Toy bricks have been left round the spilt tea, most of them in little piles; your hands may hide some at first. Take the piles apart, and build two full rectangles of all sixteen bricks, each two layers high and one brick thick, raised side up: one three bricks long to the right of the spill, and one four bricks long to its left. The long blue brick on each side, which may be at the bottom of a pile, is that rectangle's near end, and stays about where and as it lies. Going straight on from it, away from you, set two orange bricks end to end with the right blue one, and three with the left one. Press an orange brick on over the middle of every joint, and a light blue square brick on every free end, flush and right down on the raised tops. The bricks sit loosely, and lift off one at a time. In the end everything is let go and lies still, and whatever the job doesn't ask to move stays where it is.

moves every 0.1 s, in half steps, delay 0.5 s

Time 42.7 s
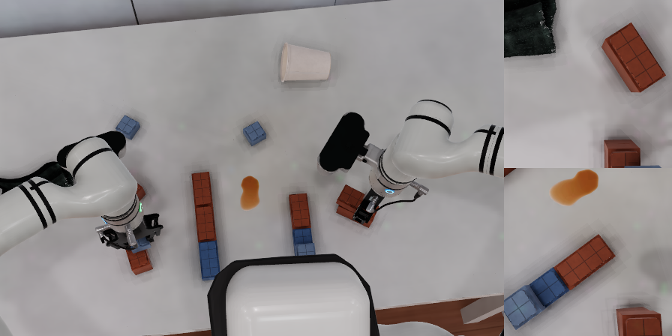C569 R547777338494600504551500586031e599677315 L456777322500600500594500533031e415682291

R463506488500534500490 L539506488500508500490
R465506490500534500490 L533506488500510500490
R465506490500532500490 L529506490498510500490
R467506490500534500490 L527506492498508500490
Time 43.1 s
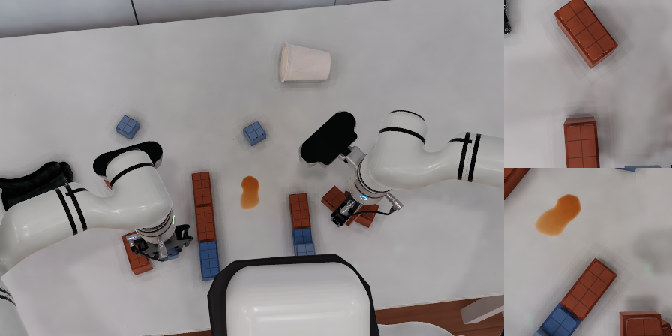C569 R540778335495600505572500569031e594681316 L467778319500600500596500527031e422685294

R473506490500534500490 L523506491500508500490
R476504492500534500490 L521506491500508500490
R480504493500534500490 L518504493500508500490
R480504493500534500490 L516504495500508500490
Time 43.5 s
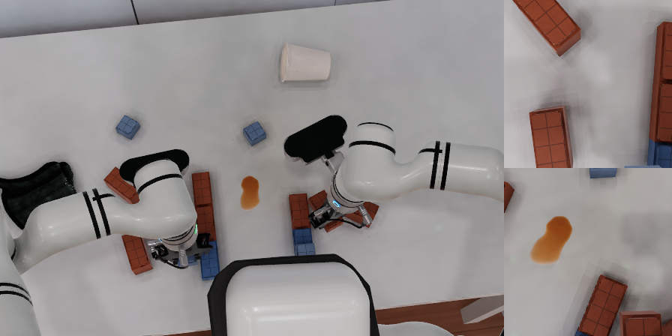C569 R532779333497600506588500548031e587685317 L475779316500600500598500521031e427687297

R484506495500522500490 L514504497
R486504495500510500490 L512504497
R488504495 L510506497
R488504495 L510506497
